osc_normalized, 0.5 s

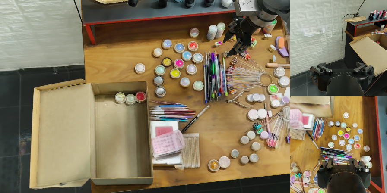R 551 -289 177, 1 27 -96, 100 -5 -1, 50. L 296 595 266, 72 -37 -59, -46 -89 -1, 102. Camera 94 63 1201, 32 -6 -95, -18 -98 0

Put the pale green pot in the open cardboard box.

[0.056, 0.064, -0.016, -0.026, -0.004, 0.049, 0.05, 0.000, 0.000, 0.000, 0.000, 0.000, 0.000, -1.00]
